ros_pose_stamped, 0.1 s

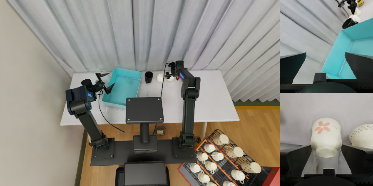R 598 -262 47, 49 12 -86, -25 97 -1, 62. L 449 231 205, 69 -71 -16, -53 -34 -78, 84. Camera -84 23 993, 47 0 -88, 0 -100 0
right_pose: {position: {x: 0.5980, y: -0.2620, z: 0.0465}, orientation: {x: -0.120, y: 0.958, z: 0.028, w: 0.259}}
right_gripper: {position: 0.0625}
left_pose: {position: {x: 0.4493, y: 0.2309, z: 0.2049}, orientation: {x: -0.500, y: 0.574, z: -0.648, w: 0.034}}
left_gripper: {position: 0.0842}

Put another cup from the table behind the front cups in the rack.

right_pose: {position: {x: 0.5963, y: -0.2623, z: 0.0438}, orientation: {x: -0.123, y: 0.959, z: 0.033, w: 0.254}}
right_gripper: {position: 0.0215}
left_pose: {position: {x: 0.4494, y: 0.2309, z: 0.2052}, orientation: {x: -0.500, y: 0.574, z: -0.648, w: 0.035}}
left_gripper: {position: 0.0844}
